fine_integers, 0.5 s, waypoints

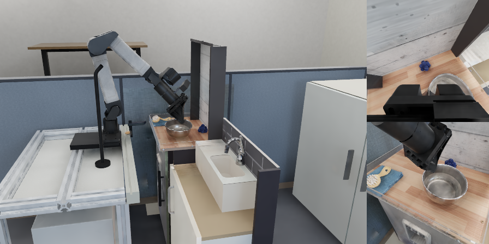R 312 13 53, 66 -19 -72, -36 -93 -8, 6. Camera 60 -1279 486, 19 93 -32, 98 -20 0
31213,1308,5318,28024,-5640,11379,587

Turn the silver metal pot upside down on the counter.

32719,3424,10192,31146,-9851,12921,0
